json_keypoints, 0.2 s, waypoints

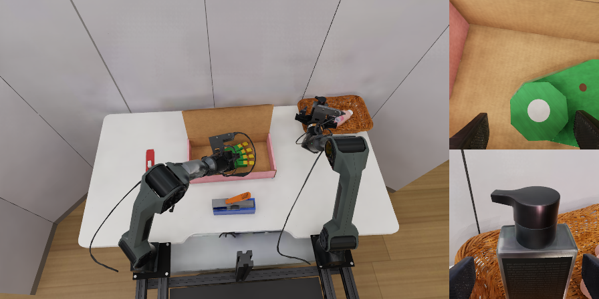R 536 -375 106, 88 -35 -32, -36 -93 4, 88. L 347 59 72, 46 15 -87, 24 -97 -4, 70. Camera -147 23 1051, 48 0 -88, -4 -100 -2
{"right": {"points": [430.3, -332.3, 144.8, 555.1, -324.5, 104.1, 516.6, -424.8, 108.8]}, "left": {"points": [291.8, 40.2, 176.7, 358.0, 15.2, 69.9, 336.7, 102.1, 73.9]}}

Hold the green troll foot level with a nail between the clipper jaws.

{"right": {"points": [438.5, -338.8, 146.7, 564.1, -331.1, 108.2, 525.6, -432.0, 114.3]}, "left": {"points": [299.9, 40.1, 172.8, 367.0, 12.0, 67.2, 345.6, 99.8, 68.9]}}
